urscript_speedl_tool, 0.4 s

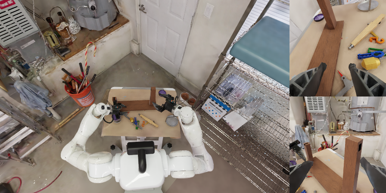R 109 1014 575, -70 30 65, 68 0 73, 85. L -139 1178 554, 66 68 32, 21 24 -95, 46. Camera 1283, 2 86 50, 100 -2 0

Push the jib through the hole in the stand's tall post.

speedl(in_tool([-0.002, -0.002, 0.000, 0.00, 0.00, 0.01]), a=5) # right
rq_move(1) # right
speedl(in_tool([0.068, 0.037, 0.081, -0.48, -0.07, 0.51]), a=5) # left
rq_move(119) # left
